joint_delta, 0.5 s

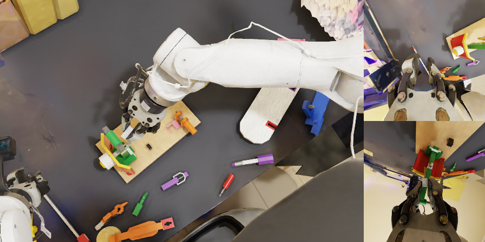R joints -13 -61 9 -82 132 51 -30, 451 23 147, 2 60 -80, -91 -31 -26, 12. L joints -6 -25 13 -112 -2 25 -43, 467 246 177, 47 -17 -87, -35 -94 0, 15. Camera 208 46 1001, 22 -15 -96, -56 -83 0

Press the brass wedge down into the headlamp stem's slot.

R524492437565734448475488 L500500500500500500500501
